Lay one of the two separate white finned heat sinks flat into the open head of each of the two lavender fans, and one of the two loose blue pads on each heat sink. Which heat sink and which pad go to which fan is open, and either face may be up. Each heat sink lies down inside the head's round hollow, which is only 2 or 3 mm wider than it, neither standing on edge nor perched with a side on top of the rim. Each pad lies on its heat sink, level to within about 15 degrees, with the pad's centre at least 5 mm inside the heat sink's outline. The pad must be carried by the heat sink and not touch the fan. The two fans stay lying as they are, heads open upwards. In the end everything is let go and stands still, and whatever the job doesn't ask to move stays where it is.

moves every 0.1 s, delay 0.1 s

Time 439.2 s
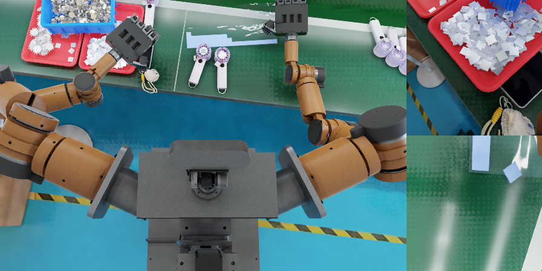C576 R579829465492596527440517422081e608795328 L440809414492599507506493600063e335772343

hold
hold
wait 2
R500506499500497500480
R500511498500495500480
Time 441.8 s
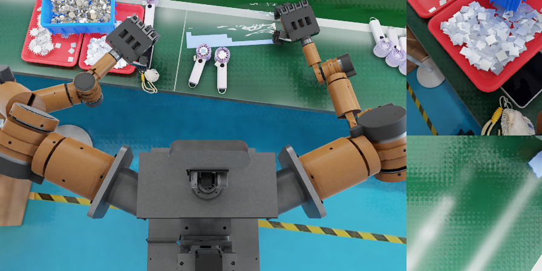C576 R584834460483596522474517405061e644795334 L440809414492599507506493600063e335772343

R506500499
R504500499
R503500499
R502498499
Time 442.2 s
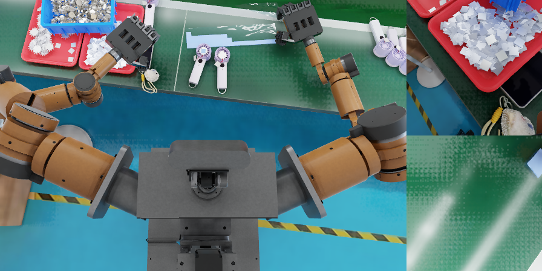C576 R587834459483596522474517405061e647794334 L440809414492599507506493600063e335772343

R501497500
R499494500
R498491500
R498489501500500500521
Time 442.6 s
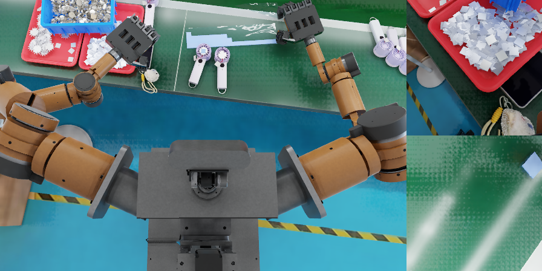C576 R586831459483596522474517405061e648794334 L440809414492599507506493600063e335772343

R499487501500500500521
R499491500500500500505
R500498500
hold
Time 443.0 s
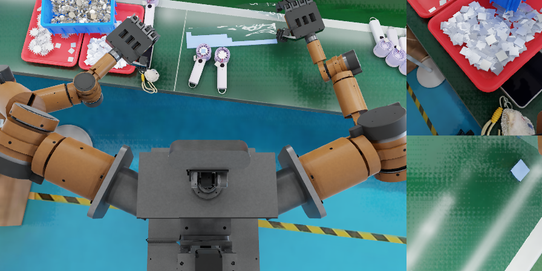C576 R586828460483596522474517405081e649793334 L440809414492599507506493600063e335772343

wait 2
R498499501500498499500e502498503
R496499504502494496500e506494511
R497500508503491493500e511488519
R503504510502489491500e515484524
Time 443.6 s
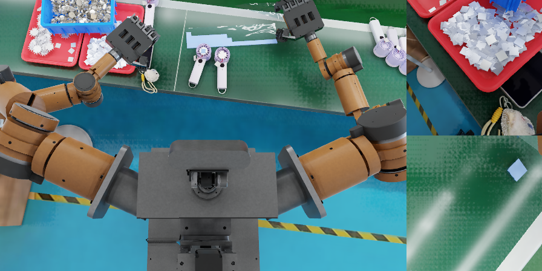C576 R584828461486596522483519403081e652791338 L440809414492599507506493600063e335772343

R512506511501490489500e516482523
R518506510499493490500e514484518
R515504507500496493500e509489511
R506501503501499497500e503496504
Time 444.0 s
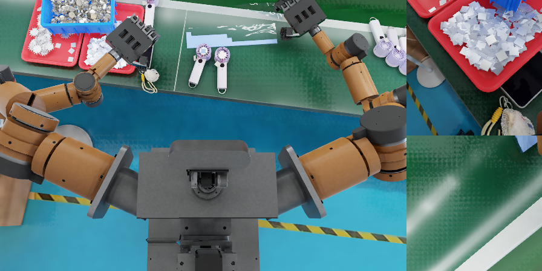C576 R589831464495598521496521402081e657785346 L440809414492599507506493600063e335772343

hold
hold
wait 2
R500503500
R500506500
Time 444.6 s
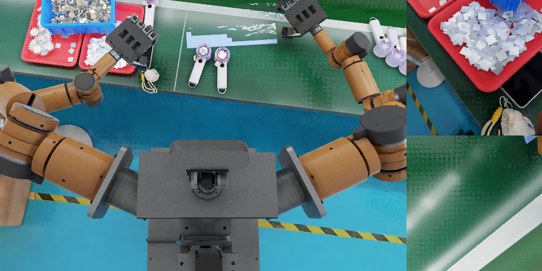C576 R590831465496598521497521402081e657784346 L440809414492599507506493600063e335772343

R500507499
R500506498
R500504497
R500503496
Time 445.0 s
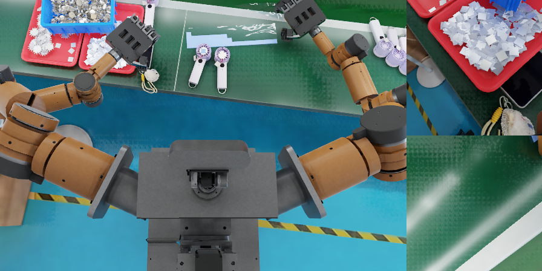C576 R590834464496598521497521402081e656785345 L440809414492599507506493600063e335772343

R500502494
R500501492
R500501489
R500501487
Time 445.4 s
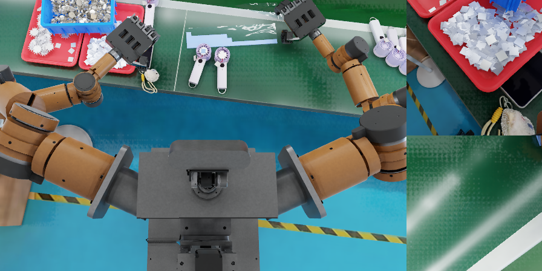C576 R590834461496598521497521402081e657786343 L440809414492599507506493600063e335772343

R500501492
R500501492
R500500488
R500501487
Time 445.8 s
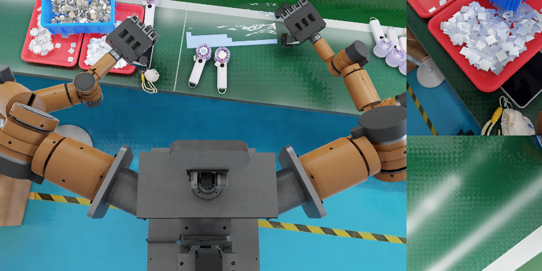C576 R590834456496598521497521402081e660787339 L440809414492599507506493600063e335772343

R500501487
R500501486499501500500
R500501487
R499500487
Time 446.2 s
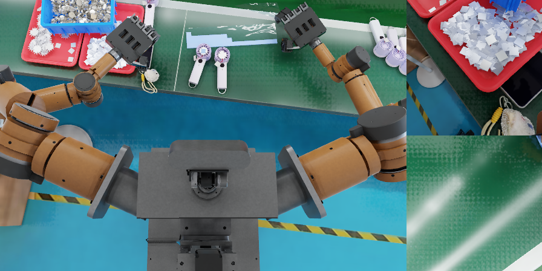C576 R590834451496598521496521402081e663788334 L440809414492599507506493600063e335772343

R499500486
R500501487
R500501487500501500500
R499501486
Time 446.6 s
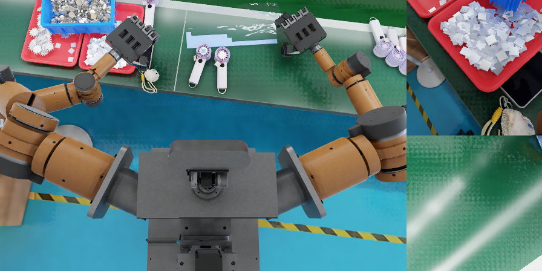C576 R590834445497598521495521402081e665789330 L440809414492599507506493600063e335772343

R499501486
R499501486
R499501486
R500501487
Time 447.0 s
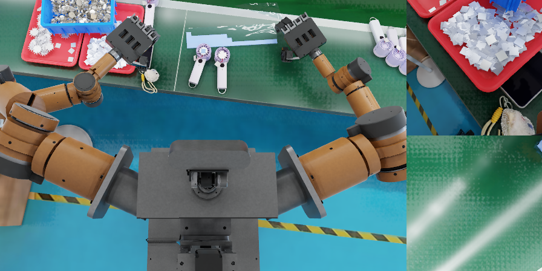C576 R589834439497598521495521402081e666790324 L440809414492599507506493600063e335772343

R500501487500501500500
R499501486
R498501486
R499501487
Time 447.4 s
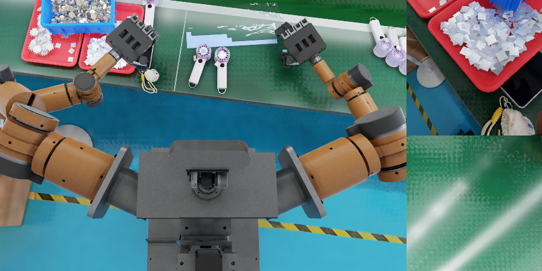C576 R589834433497598521494521402081e666791318 L440809414492599507506493600063e335772343

R500501487
R500501487500501500500
R499501486
R498501486
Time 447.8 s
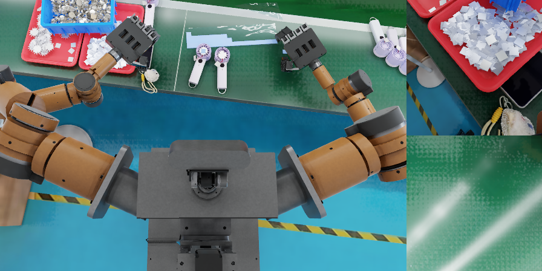C576 R589834427497598522494521403081e666792313 L440809414492599507506493600063e335772343

R499501487
R499500487
R499500486499501500500
R500501487
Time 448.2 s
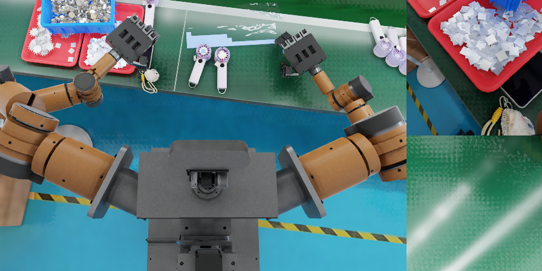C576 R588834422497598521493521402081e667792308 L440809414492599507506493600063e335772343

R499501487
R499501486
R499501487500501500500
R499501487
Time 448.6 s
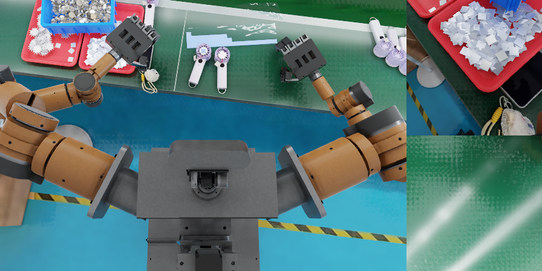C576 R588834416498598521492521403081e666792302 L440809414492599507506493600063e335772343

R499500486
R499501486
R499501487
R499500487
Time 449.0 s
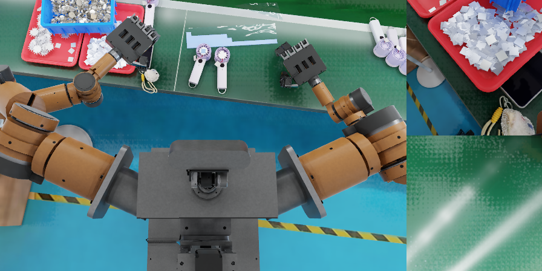C576 R588834411498598521492521403081e665792296 L440809414492599507506493600063e335772343

R499501487500501500500
R499501486
R498501486
R499501487
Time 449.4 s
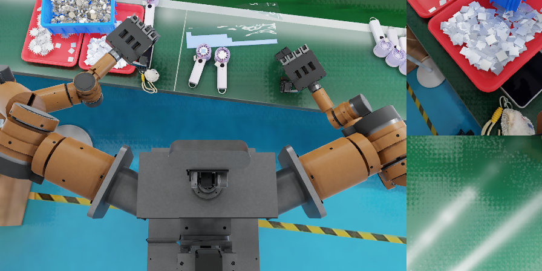C576 R587834404498598521491521403081e664792289 L440809414492599507506493600063e335772343

R499500487
R499501488500501500500
R499501490
R499500491
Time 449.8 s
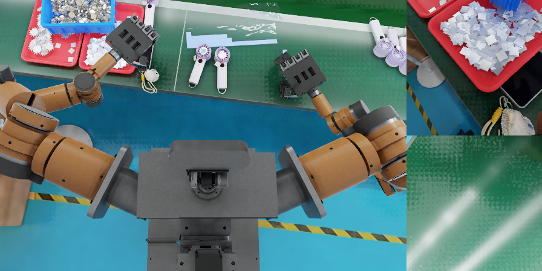C576 R587834399498598522490521403081e662791284 L440809414492599507506493600063e335772343

R499500492
R499501492
R499501493
R500501494
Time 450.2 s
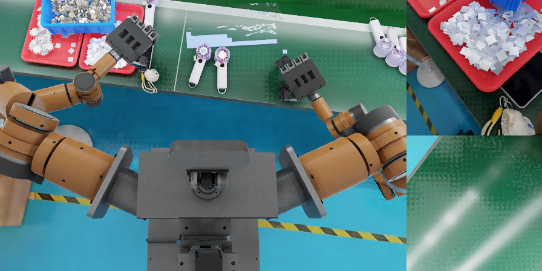C576 R586834396498598522490521403081e662791281 L440809414492599507506493600063e335772343

R500500494499501500500
R500500494
R499500496
R499501497
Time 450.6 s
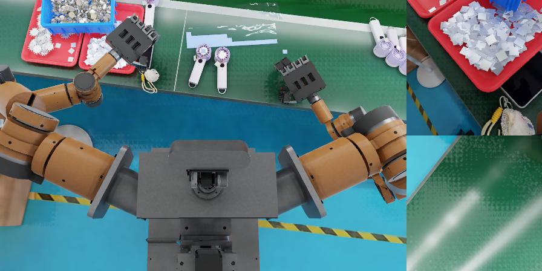C576 R586834394498598521489521403081e661790278 L440809414492599507506493600063e335772343

R500501496
R500500496
R500500497
R500500497
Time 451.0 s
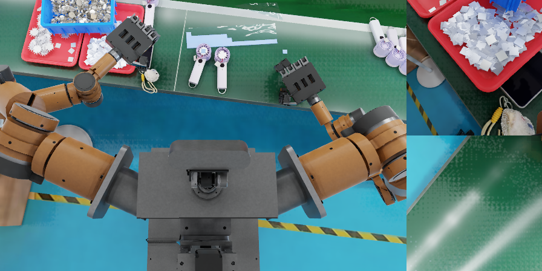C576 R586834393498598521490520403081e661790277 L440809414492599507506493600063e335772343

R500500497
R500501497
R499500498
R500500498
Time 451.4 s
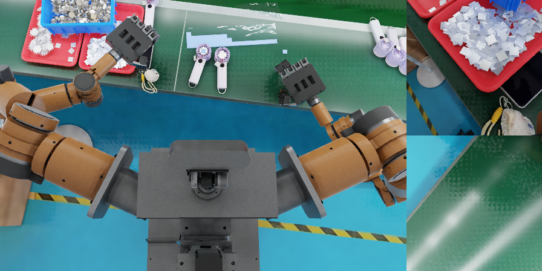C576 R586834392498598521489520403081e660789276 L440809414492599507506493600063e335772343

R500500498
R500500498
R500500497
R500500497
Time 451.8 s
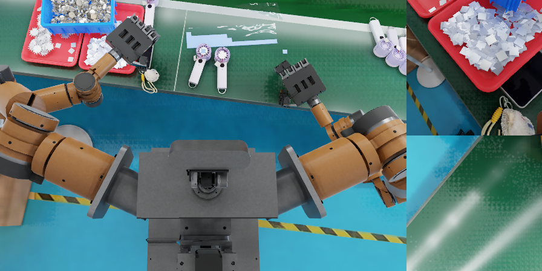C576 R586834391498598521490520403081e660789275 L440809414492599507506493600063e335772343

R499500498
R499500498
R500500497
hold
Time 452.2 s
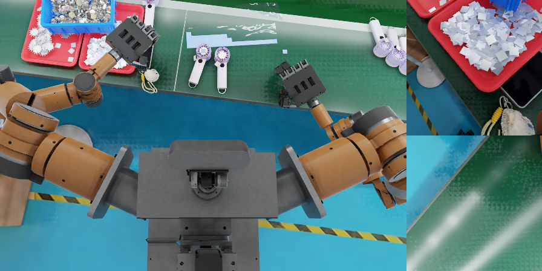C576 R586834390498598521490520403081e660789274 L440809414492599507506493600063e335772343

hold
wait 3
R500495503
R501490506
R500492504
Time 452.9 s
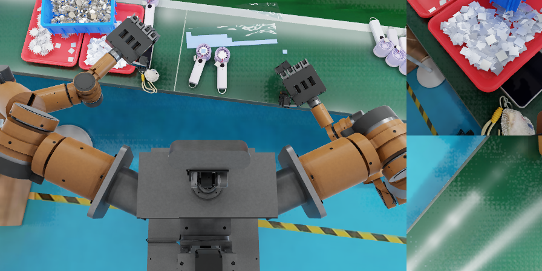C576 R586832391498598520489520403081e661789275 L440809414492599507506493600063e335772343

R500493506
R501492510
R502492511
R502492511
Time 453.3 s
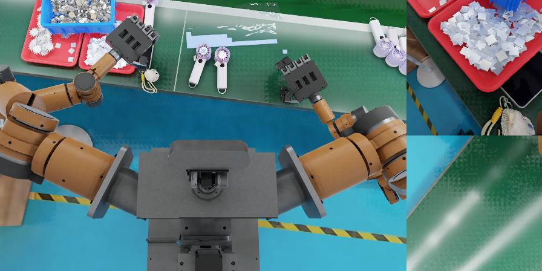C576 R587829394498598520489520403081e664789279 L440809414492599507506493600063e335772343

R501493511
R500496506
hold
hold
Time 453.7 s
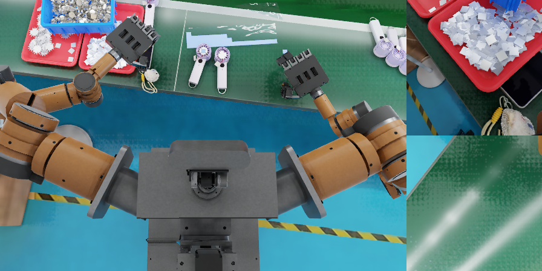C576 R587827397498598521489520403081e666789283 L440809414492599507506493600063e335772343

hold
R500500502501501500500e496502499
R500501509502500501500e494504504
R500502518e496506513
R501502527503499500500e494509519
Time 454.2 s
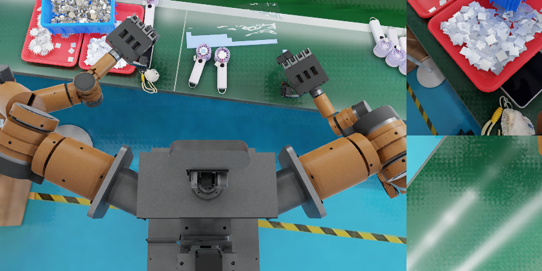C576 R587827401497598522489521403081e664791286 L440809414492599507506493600063e335772343

R501501533505498500500e492510523
R501502537503498500500e491510528
R502502540503498500500e490509532
R503501542503498499500e489508534
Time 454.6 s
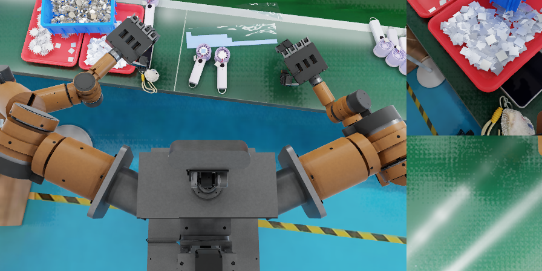C576 R587829417496596527493527404081e660795297 L440809414492599507506493600063e335772343

R503502542500498500500e489506535
R503501540500498499500e489504535
R504501537499498498500e489503533
R505501534498498499500e489501531
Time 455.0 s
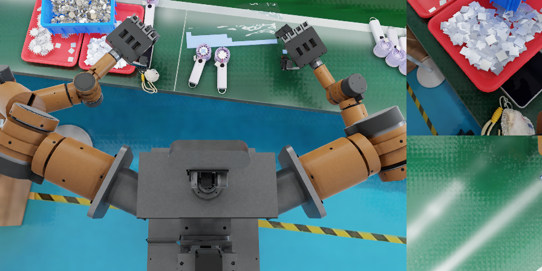C576 R588830434495597525496525403081e655797311 L440809414492599507506493600063e335772343

R506500530498499499500e490499527
R506499524497500499500e492499522
R504499517e494499516
R502500510499500499500e497499509
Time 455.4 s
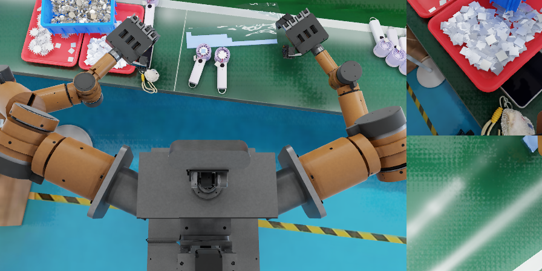C576 R590830444496598522497522402081e652797321 L440809414492599507506493600063e335772343

R501500504e499499504
hold
hold
hold
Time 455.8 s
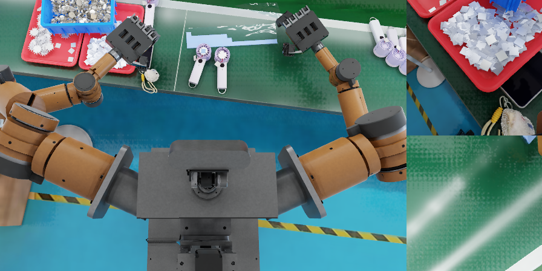C576 R590830445496598520497520402081e651796323 L440809414492599507506493600063e335772343

hold
R500504500
R500508501
R500507500
R500505498
R500504496
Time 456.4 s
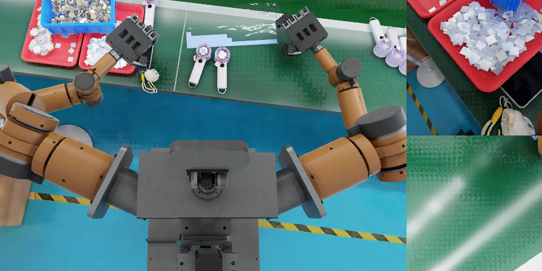C576 R590833445497598521497521402081e650797322 L440809414492599507506493600063e335772343

R500503496
R500502494
R500501492
R500501489
